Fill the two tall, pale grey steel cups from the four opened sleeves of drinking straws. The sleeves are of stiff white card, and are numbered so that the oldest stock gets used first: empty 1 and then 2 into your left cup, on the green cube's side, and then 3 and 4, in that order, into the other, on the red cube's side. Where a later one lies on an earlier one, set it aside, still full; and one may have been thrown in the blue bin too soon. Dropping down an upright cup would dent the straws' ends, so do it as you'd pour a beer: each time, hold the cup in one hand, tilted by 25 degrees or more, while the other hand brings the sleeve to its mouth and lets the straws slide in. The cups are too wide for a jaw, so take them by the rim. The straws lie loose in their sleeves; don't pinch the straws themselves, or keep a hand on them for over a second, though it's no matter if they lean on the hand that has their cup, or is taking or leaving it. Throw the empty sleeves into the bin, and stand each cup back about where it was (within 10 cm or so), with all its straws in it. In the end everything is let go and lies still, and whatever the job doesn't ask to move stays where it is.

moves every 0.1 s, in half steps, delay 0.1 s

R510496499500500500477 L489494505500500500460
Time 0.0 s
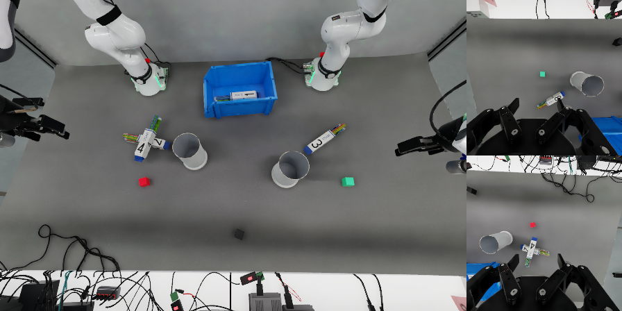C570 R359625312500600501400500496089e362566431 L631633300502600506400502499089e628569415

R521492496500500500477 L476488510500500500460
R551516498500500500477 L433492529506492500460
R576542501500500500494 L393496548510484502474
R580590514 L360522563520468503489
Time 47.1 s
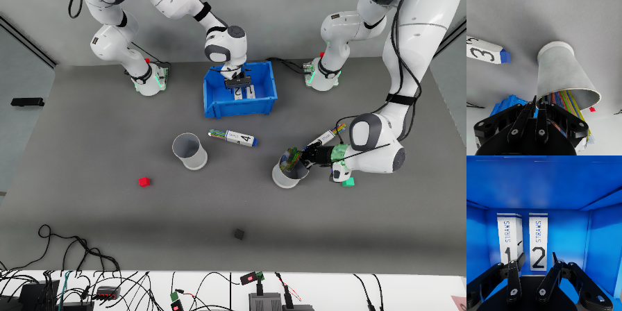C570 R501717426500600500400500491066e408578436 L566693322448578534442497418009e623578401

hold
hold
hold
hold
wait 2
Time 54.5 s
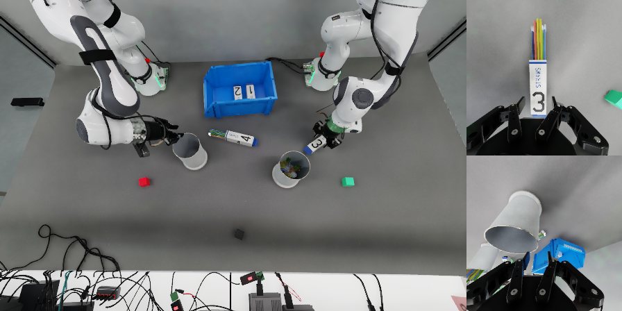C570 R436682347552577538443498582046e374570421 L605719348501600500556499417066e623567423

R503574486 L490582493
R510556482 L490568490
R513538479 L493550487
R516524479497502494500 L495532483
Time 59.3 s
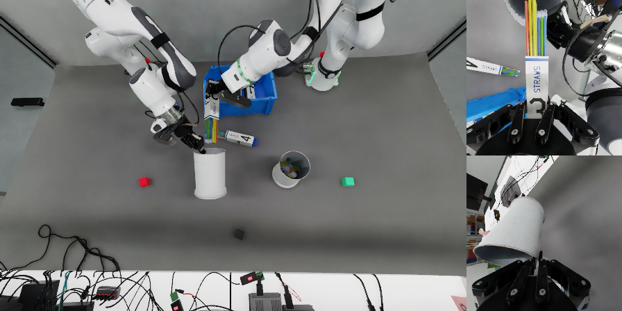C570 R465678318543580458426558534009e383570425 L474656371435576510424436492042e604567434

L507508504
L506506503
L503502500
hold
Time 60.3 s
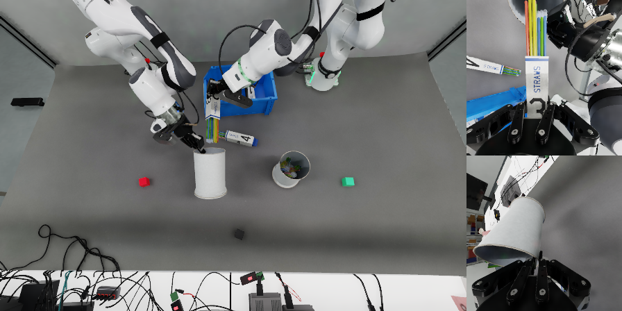C570 R465678318543580458426558534009e383570426 L475656372436576510423436492042e604567434

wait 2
L500500492503500500490
R501500499497500500491 L499498484506500500490
R500500500494500500491 L499492459517498503490
R499500501492498500491 L498484438525498506490
R499500501490498498491 L494476411535498510490
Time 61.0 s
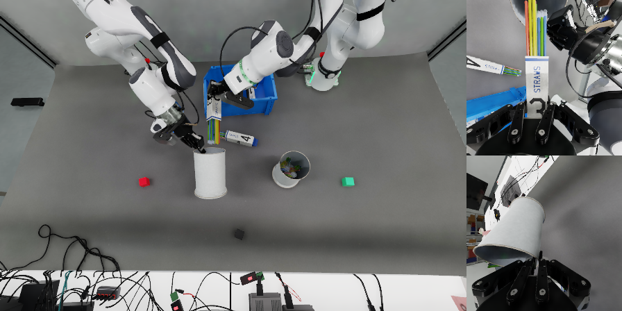C570 R465678319544579457426559532009e383570426 L477655368434574514425436486042e604567431

R497500500490498498491 L486474391539498515490
R497498500494500500491 L479478384544496519490
R497498497500500500491 L473482384546494522490
R499498501511502500491 L469490391551492523490
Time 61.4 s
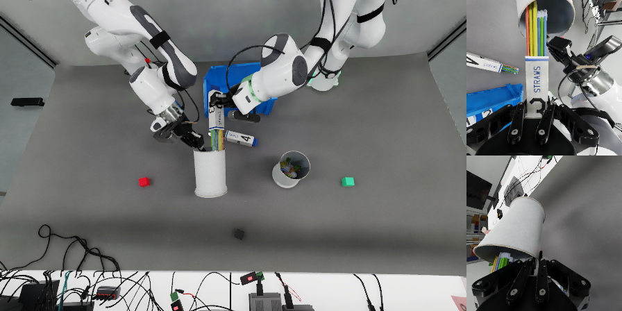C570 R464678319545578456426560531009e382570426 L478650355428565524431434471042e603570424

R498496507523502500491 L470494398553492523490
R500492511531502500491 L473494409555490522490
R503484511537502501491 L476490418559490521490
R505480511538502499491 L478486429561488516490
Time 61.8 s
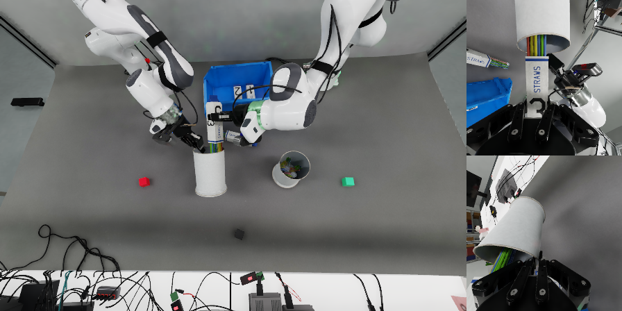C570 R463679322545584470425554539009e381569426 L477648342418545535443436448042e600577411

R507480510540502501491 L478480437558488514490
R507486504534502501491 L479484453545492509490
R507490502530502502491 L482488464534494506490
R506494497518502502491 L483482488521498502490
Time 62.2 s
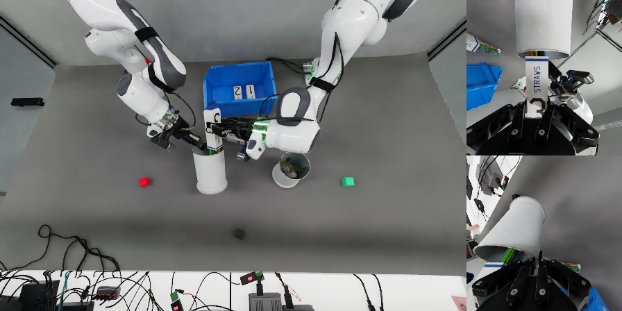C570 R463677324546587483426548547009e380569426 L476645337414533539449445434042e599582405

R506500494511502503491 L487472507514498500490
R507504493506502503491 L490448530510500499490
R506506492504504504491 L494426551509500497490
R506508489504504504491 L499420579507500496490
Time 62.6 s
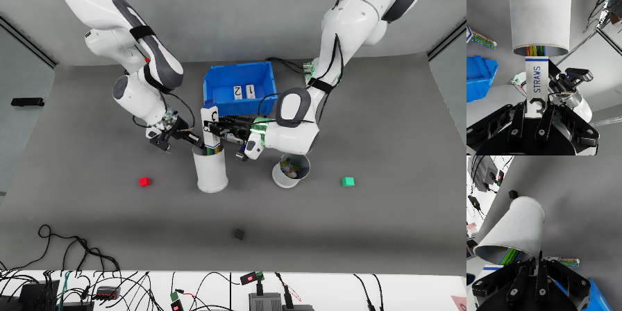C570 R464676325546588486426546549009e379569426 L473637340413530540450446432042e600579407

R506506489503504506491 L507426602506500494490
R506506489 L512470633497506489490
R506506489 L512512653490508481490
R506508492 L515558664478516471490
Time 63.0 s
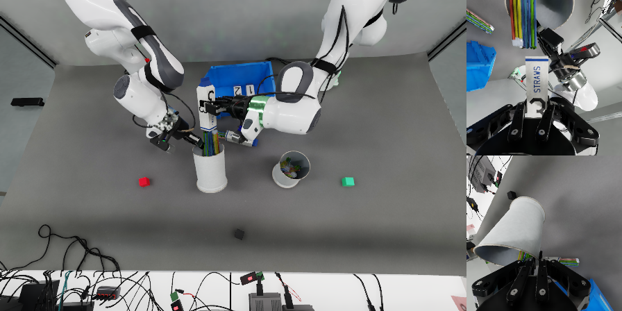C570 R464676324544589486426545550009e380569425 L473628354415531542448446434042e603574416

R503506494 L519592666465524464490
R500502497 L525612657455530457490
L528618646450532451490
R499496501 L528622635446532447490
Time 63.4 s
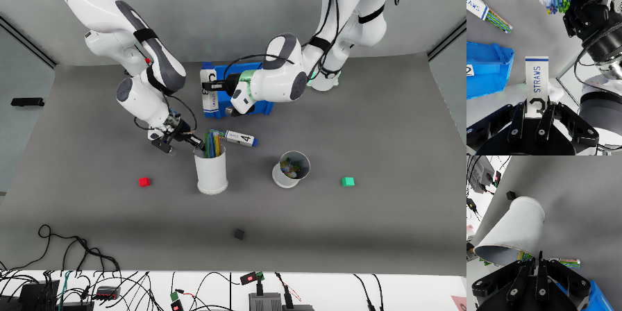C570 R465677323544589487426544550009e381570424 L473642379429554544430446454042e604568427

R497496503 L529622628446528441490
R499498504 L528624621446522438490
R499498504 L529624616444518437490
R499498504 L528626609447514437490
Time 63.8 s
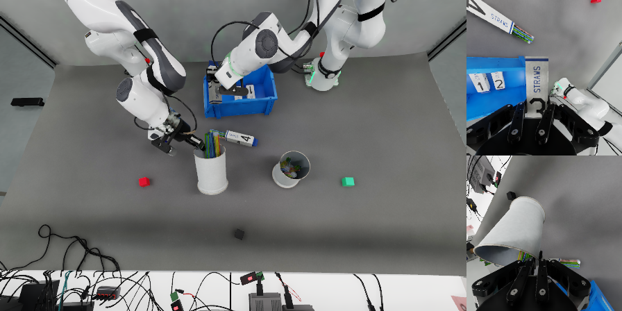C570 R465677323544589487426544550009e381570424 L477661400457584533410461481042e603567435

R497498503 L527628605449508438490
R497498503 L523632595453504443490
R497498503 L516640588456500448490
R497498503 L505648565467498460490
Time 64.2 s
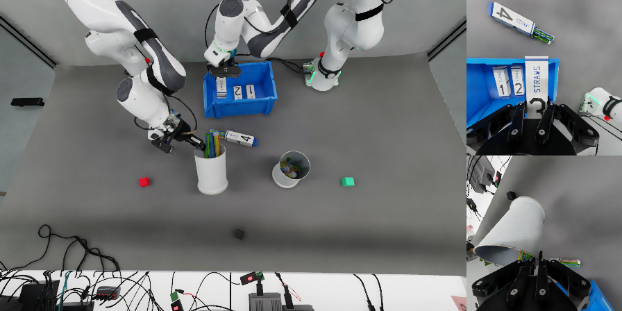C570 R465677323544589487426544550009e381570424 L482682420489599508401490494042e597569438

R497498503 L498654544475496469490
R497498503 L493650513486496480490
R497498503 L487646490490494490490
R497498503 L485632476494494494490
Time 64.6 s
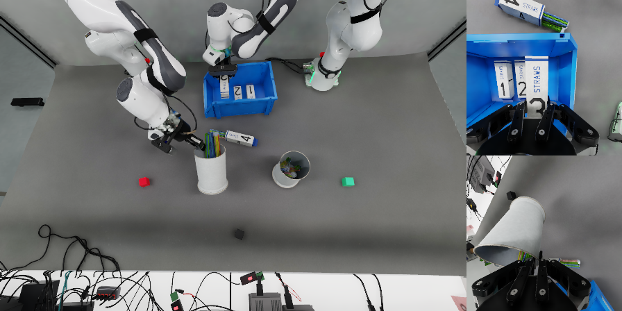C570 R465677323544589487426544550009e381570424 L484700427499600502400499495042e588573436

R497498503 L485622473494494497490
R497498503 L486588477494496497525
R497498503 L486558483493496498525
R497500503 L485530487493496498525
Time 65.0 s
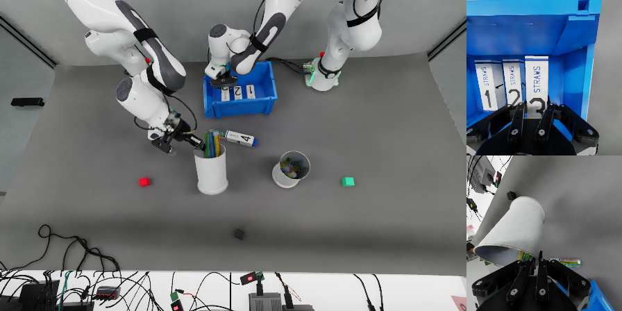C570 R465677323544589486426544550009e380570424 L484715426500600503400500494049e581578432

R497500503 L483512486493496498517
R497502503 L483506486493496498505
R497502503 L485506484493496498500
L488508484493496498500
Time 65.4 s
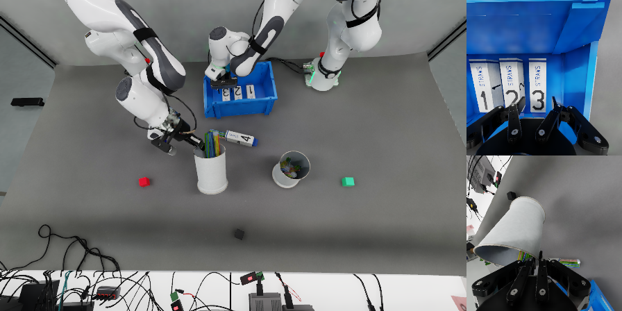C570 R464677323544589487426544550009e380570424 L483715426500600503400500494066e580579431

L489508483493496498500
L490510487493496498500
L492510491
L494510497
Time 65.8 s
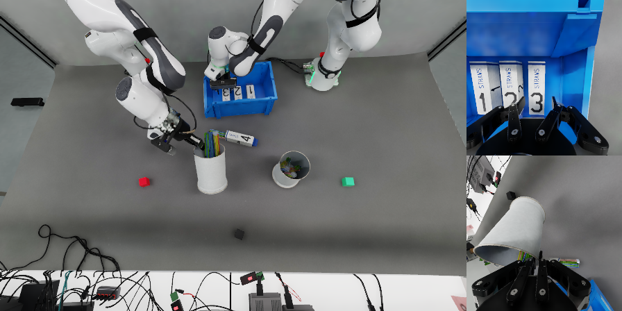C570 R464677324544589487426544550009e380569425 L482716424500600499400499492066e579580431

L497506500
hold
hold
L504496499
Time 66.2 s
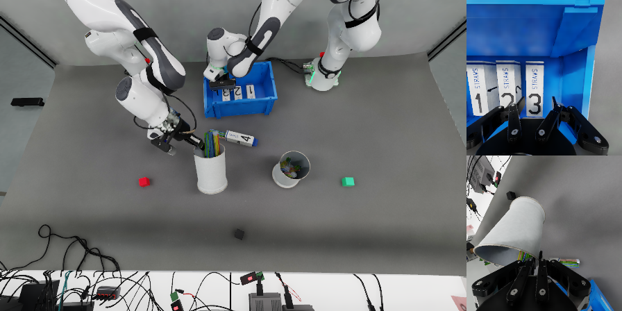C570 R464677324544589487426544550009e380569425 L482717424500600499400500492066e578581431

L503496500
L503496500
L503496500
L503496500
L503496500
L503496500
L503496500
L503496500
L503496500
L503496500
L503496500
L503498500
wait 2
